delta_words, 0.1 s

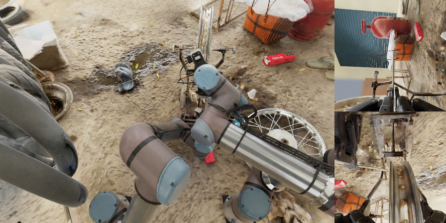R 164 669 628, 15 68 71, -99 4 16, 87. L 260 754 588, 37 5 93, 2 100 -6, 5. Camera 1092, 0 85 53, 100 0 0

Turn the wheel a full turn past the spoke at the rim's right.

R right 3 up 70 away 27 tipaway 4 tipright 1 close 1 L right 0 tipaway 0 close 5
